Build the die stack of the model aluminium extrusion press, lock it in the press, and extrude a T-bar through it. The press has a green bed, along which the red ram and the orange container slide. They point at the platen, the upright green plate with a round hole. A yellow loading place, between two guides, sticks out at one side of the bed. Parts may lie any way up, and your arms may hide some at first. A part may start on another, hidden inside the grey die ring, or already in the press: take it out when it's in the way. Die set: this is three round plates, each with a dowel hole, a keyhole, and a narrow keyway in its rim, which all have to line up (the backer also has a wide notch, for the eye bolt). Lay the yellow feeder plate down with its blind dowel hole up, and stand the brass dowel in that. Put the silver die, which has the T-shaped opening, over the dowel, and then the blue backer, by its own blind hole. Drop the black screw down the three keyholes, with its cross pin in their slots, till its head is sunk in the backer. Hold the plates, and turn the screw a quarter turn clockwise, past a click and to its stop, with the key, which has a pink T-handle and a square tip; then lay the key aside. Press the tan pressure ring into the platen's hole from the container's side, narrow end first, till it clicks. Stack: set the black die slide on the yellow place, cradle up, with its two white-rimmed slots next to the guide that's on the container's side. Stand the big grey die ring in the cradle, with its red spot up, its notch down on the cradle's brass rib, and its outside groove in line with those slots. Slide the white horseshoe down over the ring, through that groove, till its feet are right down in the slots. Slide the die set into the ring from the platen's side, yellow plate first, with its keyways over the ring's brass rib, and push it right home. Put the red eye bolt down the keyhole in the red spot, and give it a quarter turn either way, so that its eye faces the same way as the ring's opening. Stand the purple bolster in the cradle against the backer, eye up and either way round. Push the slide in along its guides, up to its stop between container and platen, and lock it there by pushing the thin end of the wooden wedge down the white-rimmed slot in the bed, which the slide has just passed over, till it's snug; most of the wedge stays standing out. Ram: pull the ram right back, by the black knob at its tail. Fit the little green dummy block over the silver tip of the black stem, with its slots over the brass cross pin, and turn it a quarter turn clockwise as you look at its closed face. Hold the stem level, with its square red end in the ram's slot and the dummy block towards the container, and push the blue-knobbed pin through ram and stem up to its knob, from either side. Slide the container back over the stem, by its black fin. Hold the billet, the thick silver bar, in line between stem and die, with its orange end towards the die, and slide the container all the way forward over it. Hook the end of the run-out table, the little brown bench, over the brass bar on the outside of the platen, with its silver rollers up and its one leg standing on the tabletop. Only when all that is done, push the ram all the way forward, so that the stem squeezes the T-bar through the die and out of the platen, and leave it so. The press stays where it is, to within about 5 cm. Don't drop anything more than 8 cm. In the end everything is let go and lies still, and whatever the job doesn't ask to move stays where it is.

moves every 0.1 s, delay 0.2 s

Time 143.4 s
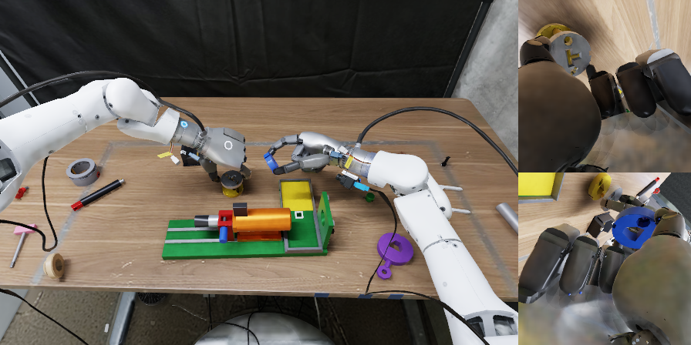C548 R508626371415545474517478404055e571601264 L478646382494591542599499517055e412560305

L502504499
L503505499
L503507499
L502509498
L501512496
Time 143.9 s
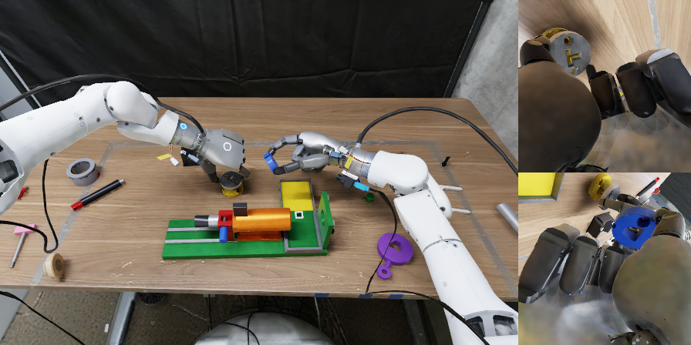C548 R508626371415545474517478404055e571601264 L478647382494590542599498517055e413561305

L500500500500500500500
L500500500
hold
hold
hold
